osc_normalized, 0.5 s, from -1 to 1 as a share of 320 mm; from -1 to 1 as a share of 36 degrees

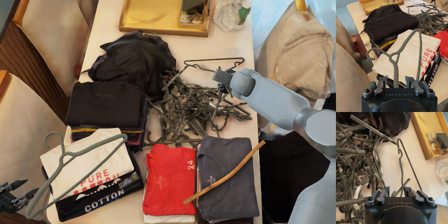R 727 -394 131, 60 -5 -80, 64 -57 52, 33. L 449 338 246, 51 -48 -71, -73 -68 -6, 45. Camera 98 -4 1227, 44 -12 -89, -26 -97 0

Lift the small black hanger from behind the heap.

[0.095, -0.023, -0.039, 0.004, -0.093, -0.127, 0.36, 0.000, 0.000, 0.000, 0.000, 0.000, 0.000, 0.11]
